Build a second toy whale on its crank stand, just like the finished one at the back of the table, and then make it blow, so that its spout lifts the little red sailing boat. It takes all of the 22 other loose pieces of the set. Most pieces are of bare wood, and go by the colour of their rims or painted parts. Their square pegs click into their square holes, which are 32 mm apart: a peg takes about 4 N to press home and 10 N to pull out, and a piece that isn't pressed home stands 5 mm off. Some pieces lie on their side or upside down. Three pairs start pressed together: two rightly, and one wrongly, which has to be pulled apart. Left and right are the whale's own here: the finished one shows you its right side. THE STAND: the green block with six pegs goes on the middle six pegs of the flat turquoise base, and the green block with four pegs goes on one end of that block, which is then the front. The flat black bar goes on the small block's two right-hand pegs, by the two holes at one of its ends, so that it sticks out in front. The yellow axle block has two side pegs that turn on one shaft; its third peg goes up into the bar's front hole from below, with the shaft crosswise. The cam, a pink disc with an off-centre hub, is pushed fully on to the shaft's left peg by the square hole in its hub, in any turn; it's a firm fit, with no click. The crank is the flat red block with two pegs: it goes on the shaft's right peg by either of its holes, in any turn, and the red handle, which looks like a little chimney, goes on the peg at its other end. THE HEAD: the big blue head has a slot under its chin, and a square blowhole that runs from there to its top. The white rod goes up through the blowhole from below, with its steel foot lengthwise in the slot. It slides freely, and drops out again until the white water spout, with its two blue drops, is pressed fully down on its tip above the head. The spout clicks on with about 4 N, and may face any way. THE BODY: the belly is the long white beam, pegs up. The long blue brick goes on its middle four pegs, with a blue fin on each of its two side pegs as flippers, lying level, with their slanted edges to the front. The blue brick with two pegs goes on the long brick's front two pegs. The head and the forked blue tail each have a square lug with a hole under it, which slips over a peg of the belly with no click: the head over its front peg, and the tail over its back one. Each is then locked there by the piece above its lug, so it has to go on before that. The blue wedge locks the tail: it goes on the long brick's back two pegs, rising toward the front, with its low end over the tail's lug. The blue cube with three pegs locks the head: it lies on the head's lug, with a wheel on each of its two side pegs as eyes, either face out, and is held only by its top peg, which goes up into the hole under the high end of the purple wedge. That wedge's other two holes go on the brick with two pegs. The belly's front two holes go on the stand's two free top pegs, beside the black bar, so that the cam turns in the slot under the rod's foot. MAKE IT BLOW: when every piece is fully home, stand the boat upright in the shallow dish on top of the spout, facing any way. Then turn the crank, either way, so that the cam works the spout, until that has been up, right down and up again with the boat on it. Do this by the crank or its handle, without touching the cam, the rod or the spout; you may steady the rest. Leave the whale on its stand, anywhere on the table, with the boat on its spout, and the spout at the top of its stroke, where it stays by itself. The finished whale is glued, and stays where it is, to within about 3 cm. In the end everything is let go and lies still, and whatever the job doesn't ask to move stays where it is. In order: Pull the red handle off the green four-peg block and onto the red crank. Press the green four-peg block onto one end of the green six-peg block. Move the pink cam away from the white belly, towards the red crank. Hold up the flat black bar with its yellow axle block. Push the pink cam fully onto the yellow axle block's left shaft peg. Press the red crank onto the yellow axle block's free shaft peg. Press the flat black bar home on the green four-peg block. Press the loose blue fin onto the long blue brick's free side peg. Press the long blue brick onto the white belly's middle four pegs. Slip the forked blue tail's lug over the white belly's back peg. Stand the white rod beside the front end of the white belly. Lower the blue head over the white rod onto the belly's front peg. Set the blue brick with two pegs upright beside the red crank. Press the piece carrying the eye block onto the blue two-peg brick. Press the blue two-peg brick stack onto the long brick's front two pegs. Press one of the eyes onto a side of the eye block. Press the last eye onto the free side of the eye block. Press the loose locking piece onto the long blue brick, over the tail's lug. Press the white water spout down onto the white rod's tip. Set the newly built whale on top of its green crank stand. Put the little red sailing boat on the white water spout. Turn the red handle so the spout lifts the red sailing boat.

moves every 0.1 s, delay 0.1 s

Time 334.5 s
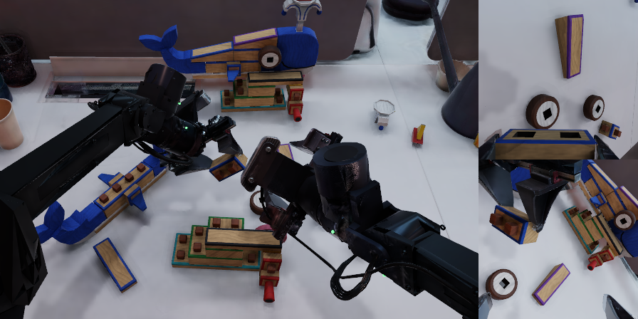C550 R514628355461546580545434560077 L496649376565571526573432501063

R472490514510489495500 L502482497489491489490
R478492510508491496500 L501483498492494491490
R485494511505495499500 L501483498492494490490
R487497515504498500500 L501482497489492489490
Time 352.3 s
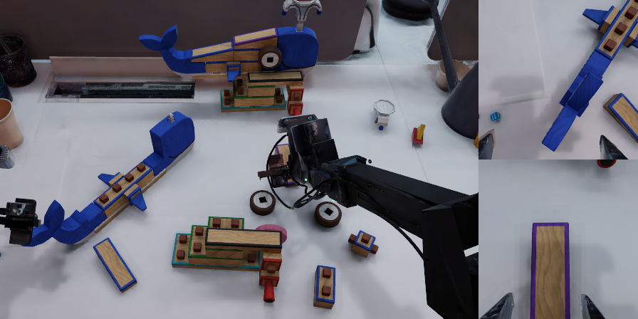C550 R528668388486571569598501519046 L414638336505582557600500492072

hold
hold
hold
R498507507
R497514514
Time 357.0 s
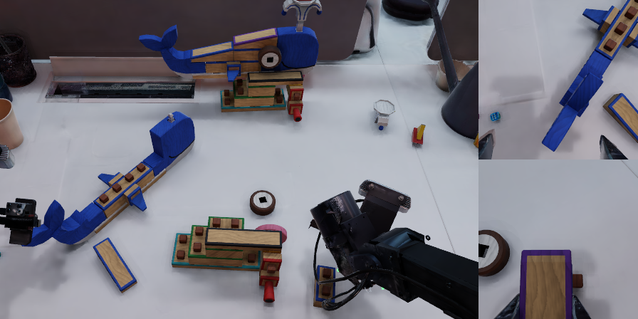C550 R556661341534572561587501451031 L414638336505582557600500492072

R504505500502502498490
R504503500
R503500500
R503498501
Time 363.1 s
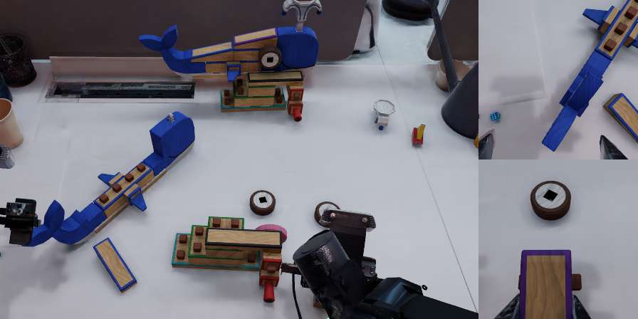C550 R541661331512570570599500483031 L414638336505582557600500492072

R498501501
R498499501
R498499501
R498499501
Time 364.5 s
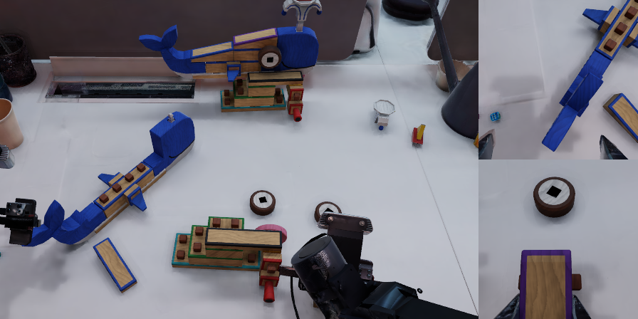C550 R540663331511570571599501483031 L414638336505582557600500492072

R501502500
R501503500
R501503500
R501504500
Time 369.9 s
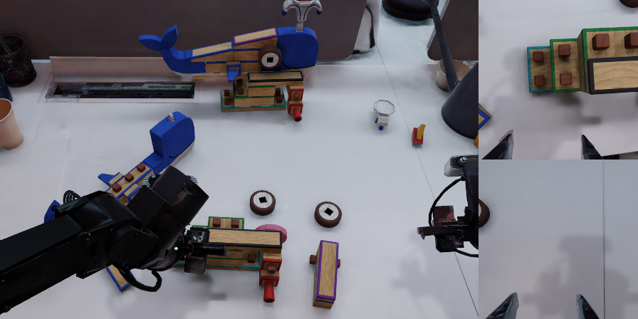C550 R583638335497582557600499506040 L481647327509590543599496488046

R505497502501497501500 L521502497
L520502497500499502500
R497500501 L526502497
R497500501 L535504495
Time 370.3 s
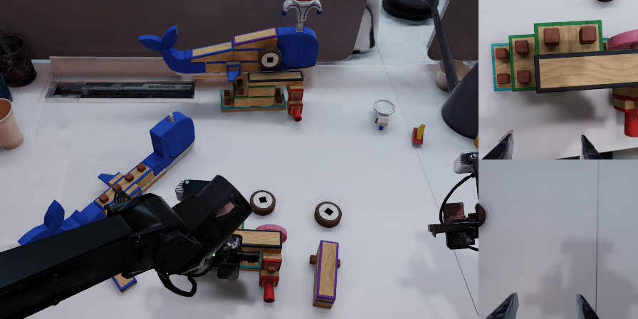C550 R585638336496582557600499508040 L492649326509590542599496487046

R498500501 L522502496
L520501497502499502500
L526502498503499502500
L535504495502500502500
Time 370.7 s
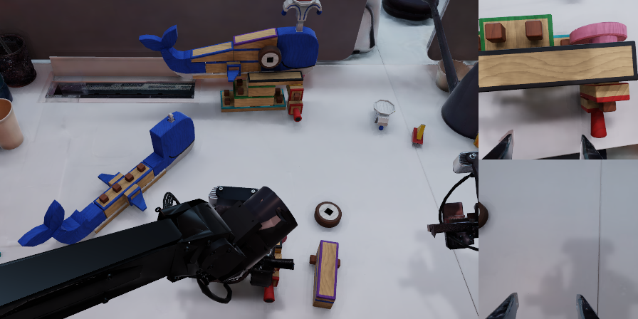C550 R585638336495582557600500509040 L503650324509590543599497486046

L521502497
L520501498502499502500
L526501498503499502500
L534504495503500502500
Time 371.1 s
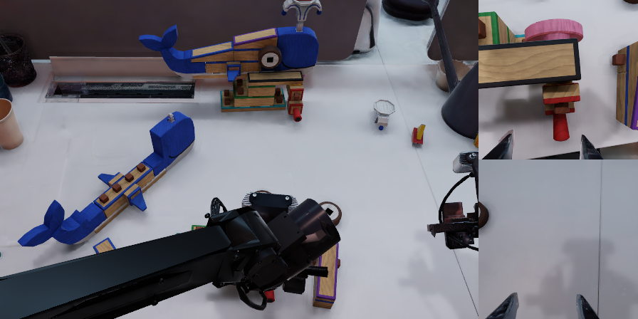C550 R585638336495582557600500509040 L515652323509589544599497485046

L521503496502499502500
L519502498503499502500
L524501499504499502500
L530503497504500501500
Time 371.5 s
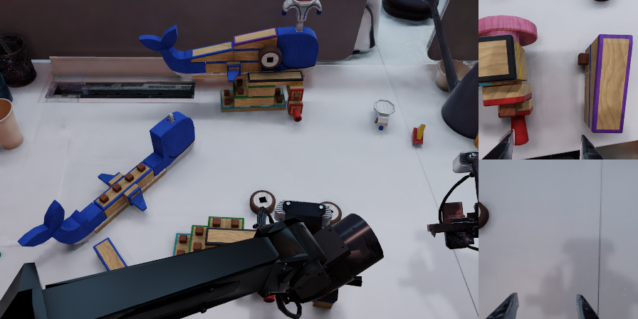C550 R585637336495582557600500509040 L526654321509589546599498484046

L519503497
L512503501503499502500
L511503504503499502500
L512504502503500501500
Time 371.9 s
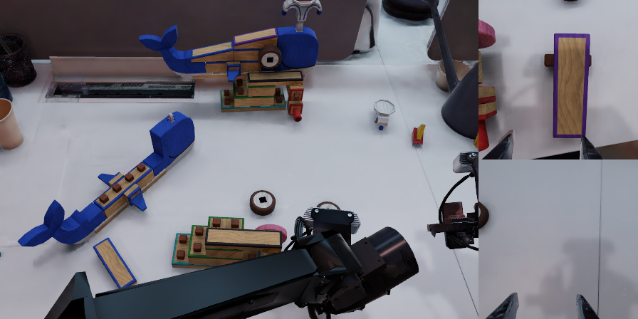C550 R585637336495582557600500509040 L534656321509588547599498483046

L509503500
L506500502
L502501504
L499503505502499502500
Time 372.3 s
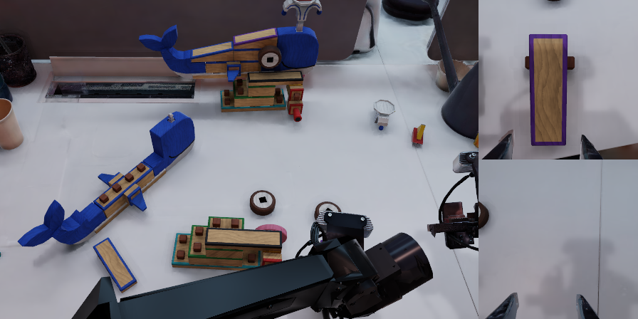C550 R585637336495582557600500509040 L538658321510588547598498482046

L499505505
L500505506
L500504507
L499502507
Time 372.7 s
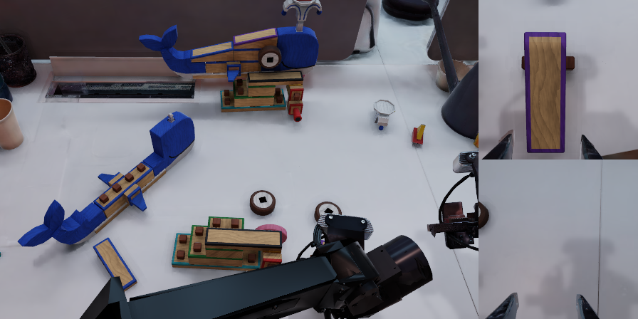C550 R585637336495582557600500509040 L538661321509588547599499483046

L499498505
L499497504
L498497503
L498498503
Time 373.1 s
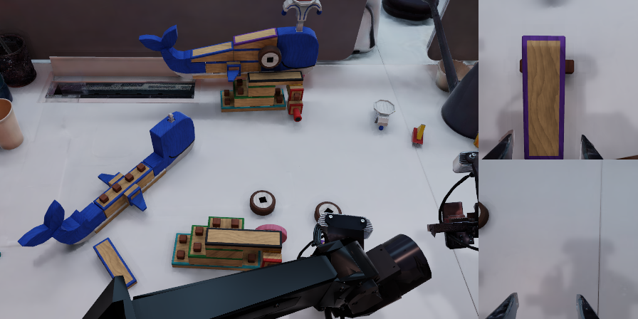C550 R585637336495582557600500509040 L538661322509588547599499483046

L498498503
L498498502
L498499501
hold
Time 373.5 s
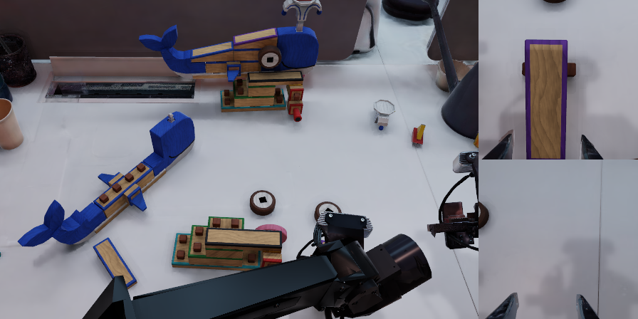C550 R585637336495582557600500509040 L538661323509587549599500483046

hold
hold
L500508505
L501517510
L502520511
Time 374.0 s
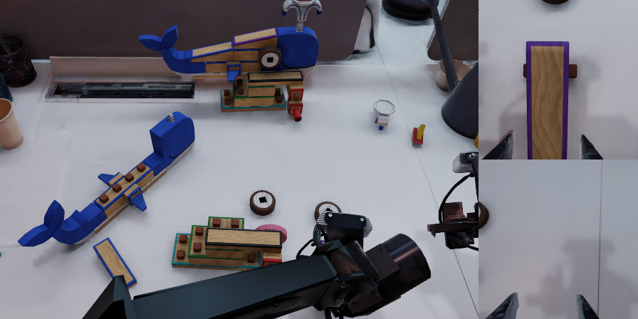C550 R585637336495582557600500509040 L538663324508587549599500483046

L502519509
L504513506
L504510505
L503508503
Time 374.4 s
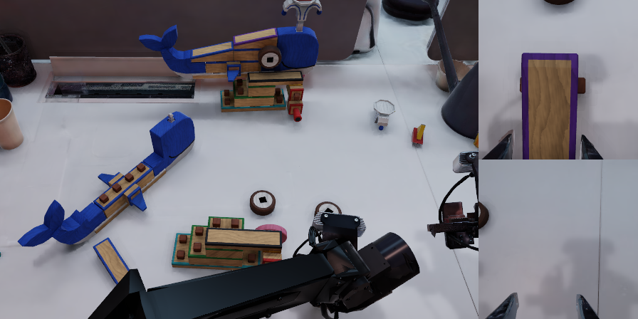C550 R585637336495582557600500509040 L538668327507587550599501484046

L502506501
L502503499500500499473
L502503499499500499473
L502502499499500499484
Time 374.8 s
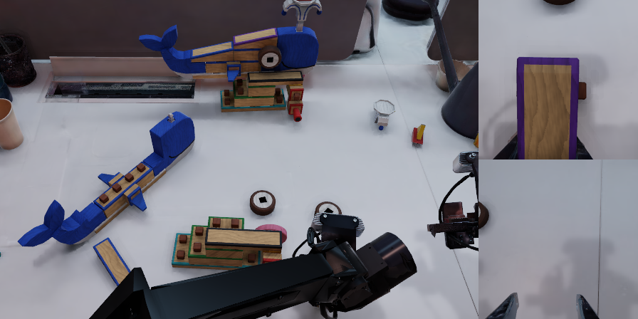C550 R585637336495582557600500509040 L538669328507586550599501484031

L502502499499500499489
L502501499499500499488
L502501499499500499489
L502490499
L501479499
L497467502503506497490
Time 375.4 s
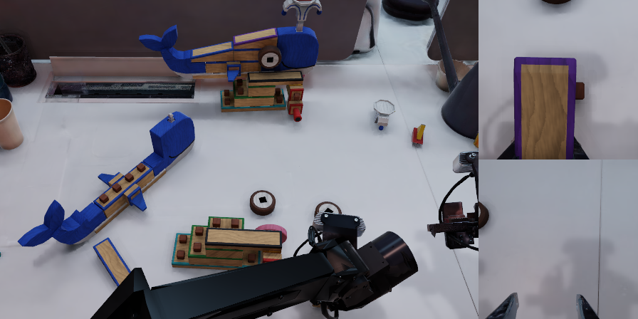C550 R585637336495582557600500509040 L539667327508587548599500483031

L494459504506511495490
L497465505506509495490
L499462508507510493490
L495463507507513494490
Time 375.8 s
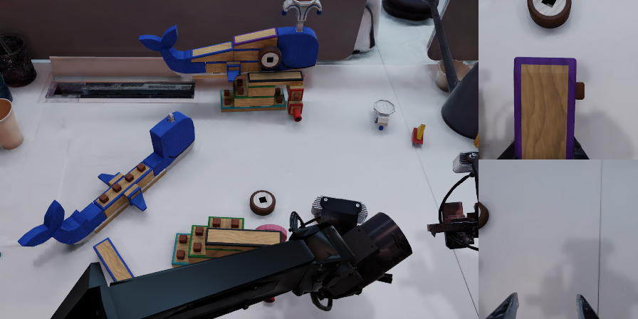C550 R585637336495582557600500509040 L537657328518584550596496472031

L496467507506511495490
R491504505501494501526 L497462509508512493490
R483508510502488503526 L495462508508514493490
R484507510503489503515 L496467506506512494490
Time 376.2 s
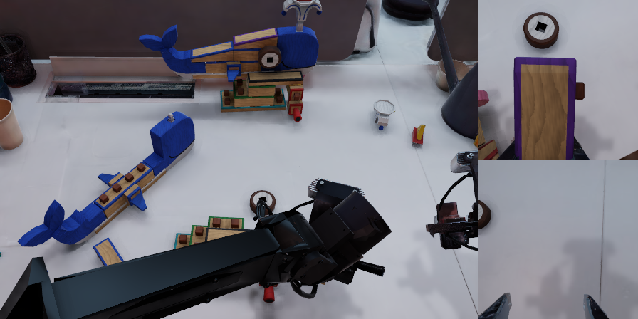C550 R582639337490581557599502515063 L534647330531580551590493457031

R482509511503487503500 L495463510507512492490
R478511514504484503500 L491463510508514493490
R481510511503486503500 L493468508507512494490
R480509511504486503500 L490469513508512493490
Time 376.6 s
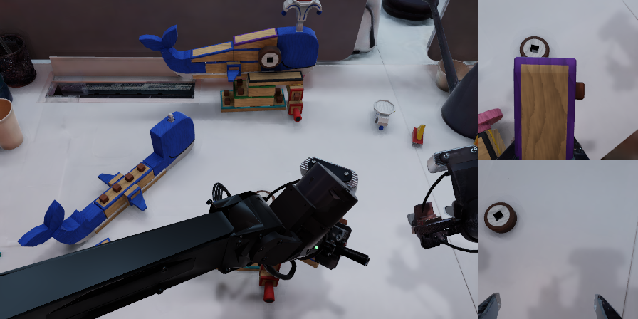C550 R575642341477579557595505531065 L530635334544574550582489444031

R476511513505483503500 L484472515508515492490
R480510510504486503500 L487476512506512493490
R480509510504486503500 L485476517508512493490
R477509514504483504500 L482481517509515492490
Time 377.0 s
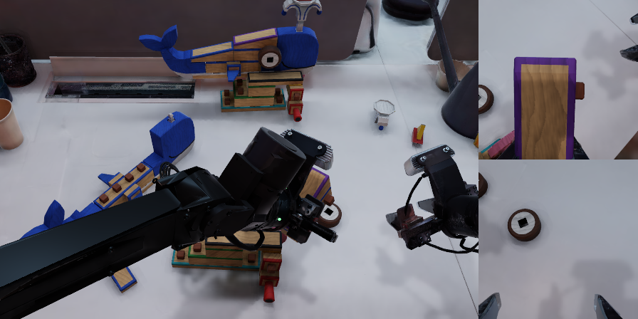C550 R569646345464575555588507547065 L524630339556568547572488432031

R480508511503486503500 L485485513507513493490
R480506511505486503500 L482485518508512493490
R476507513506484504500 L481487517509516492490
R480506511504486504500 L485488513508514493490
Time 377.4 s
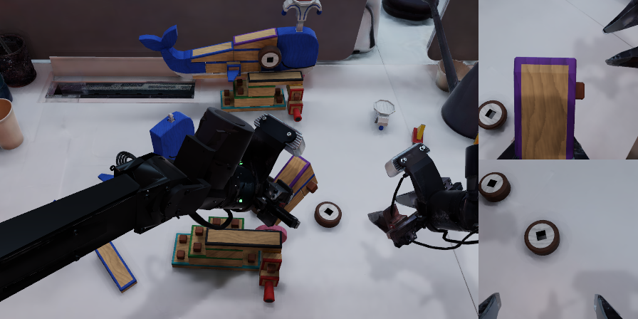C550 R561650350451571550577509563065 L516629345568562540559486421031

R479506511504485504500 L482488517509513493490
R477507513505483504500 L482487516509517491490
R480508509504486503500 L485489513508514493490
R479507508504485504500 L482492515508513494490
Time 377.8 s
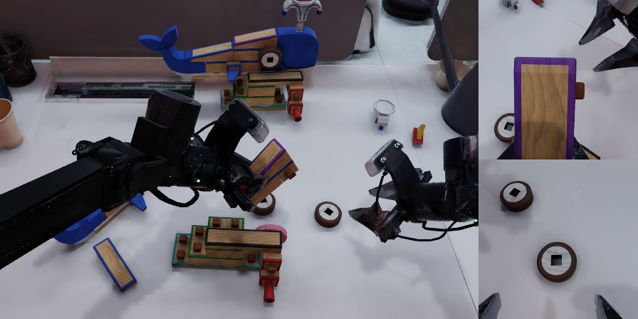C550 R554654354439567542564510576065 L506628353577554535548488413031

R476507512505483505500 L481492515508517492490
R480507508504486504500 L484491513507514493490
R479508507503485504500 L481494515507513494490
R476507510504483504500 L481493513508517493490
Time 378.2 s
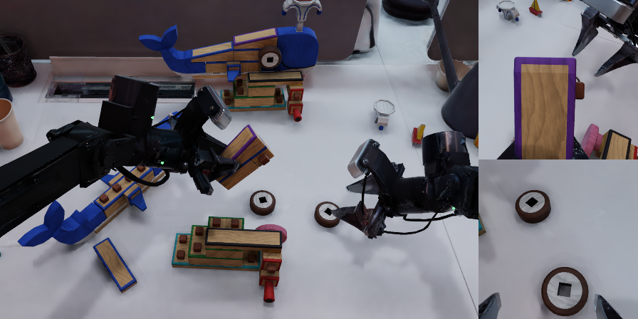C550 R547657359430562534549508587065 L499627359585547526533491406031

R480507507503486504500 L484494510507515493490
R479508505502485504500 L480498512507514494490
R477508509503483505500 L481499512507518492490
R480508505502486504500 L485499507505515493490
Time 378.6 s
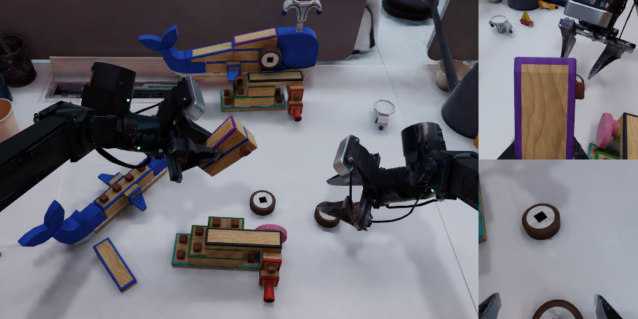C550 R539661364422558523531505595065 L492628366591539513516497401031

R477509503502485505500 L483504507505513494490
R476508506503483505500 L487502506506514493490
R481507503502486504500 L490501502504512493490
R483506498501488504500 L491501500502508494490
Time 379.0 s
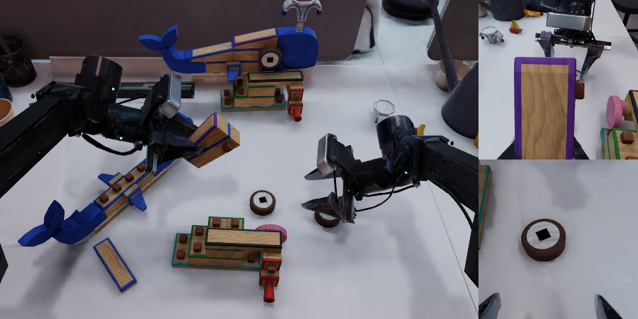C550 R532665367417554510514502599065 L484633370594534504504500400031

R484504500501489504500 L494496500503507495490
R484505501501489504500 L498495499503507494490
R485505498500491504500 L497496498501506495490
R491501496499494503500 L498495497501504495490
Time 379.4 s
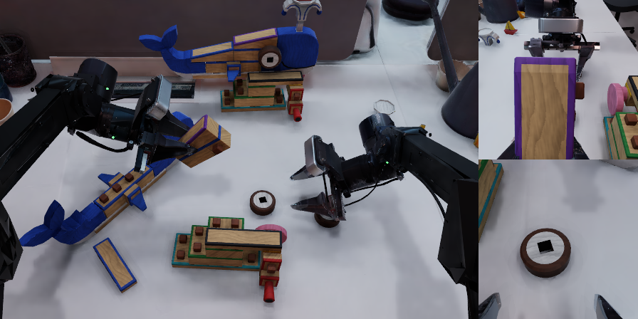C550 R527667369414552501501499600065 L482634372594533499498504400031

R493500497499497502500 L500492496500503495490
R492500497 L502490496500502495490
R491502497 L502491496500501496490
R490503497 L502491496500501496490
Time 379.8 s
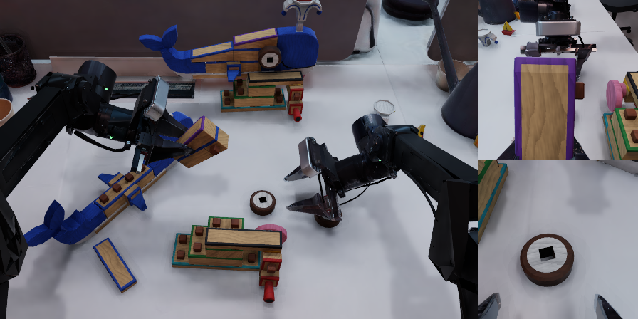C550 R525668369414551500499498600065 L481635372595532498497503400031

R491504497498499502500 L502489497500501496490
R493503497497499502500 L502488497501501496490
R496501497498500502500 L501492498
R498498497 L501497499
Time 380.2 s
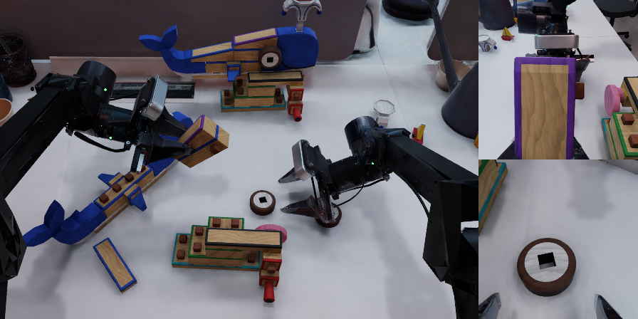C550 R523670369414551499498498600065 L482633371596529498496505400031

R498497497
R498495498
R498495497
R499496497
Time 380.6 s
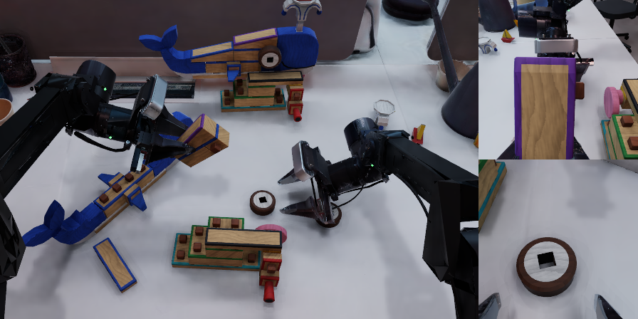C550 R523670369413550499498499600065 L482633371596529498496504400031

R499497498
R499498499
hold
hold
